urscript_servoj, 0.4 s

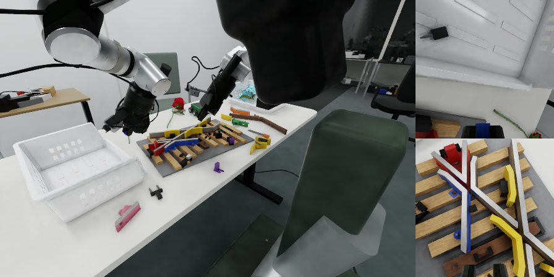R joints -60 -49 87 -112 -11 40 -38, 278 -15 127, 33 51 -80, 84 -54 1, 17. L joints -54 60 -73 -108 16 71 -108, 366 267 134, 47 24 -85, 78 35 52, 12. Camera -295 509 447, 62 -62 -48, -70 -71 0
servoj([-1.0510, -0.8498, 1.5157, -1.9469, -0.1957, 0.7062, -0.6579]) # right
rq_move(208) # right
servoj([-0.9355, 1.0462, -1.2719, -1.8811, 0.2763, 1.2463, -1.8771]) # left
rq_move(222) # left

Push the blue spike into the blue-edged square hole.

rq_move(210) # right
servoj([-0.9747, 0.9633, -1.3620, -1.9213, 0.1815, 1.4088, -1.7949]) # left
rq_move(255) # left
